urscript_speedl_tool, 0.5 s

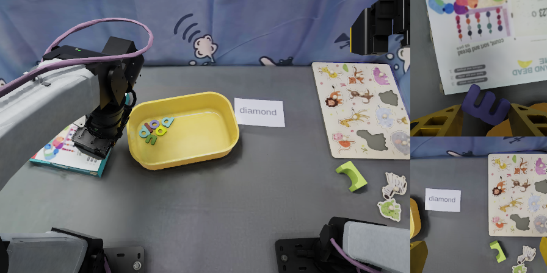R 290 315 313, -2 88 47, 100 0 4, 94. L -194 534 253, -32 94 9, 32 2 95, 39. Camera 625, 3 90 44, 100 -3 0

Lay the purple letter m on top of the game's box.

speedl(in_tool([0.000, 0.000, 0.000, 0.00, 0.00, 0.00]), a=5) # right
rq_move(0) # right
speedl(in_tool([0.031, -0.045, 0.056, -0.03, 0.01, 0.09]), a=5) # left
rq_move(217) # left
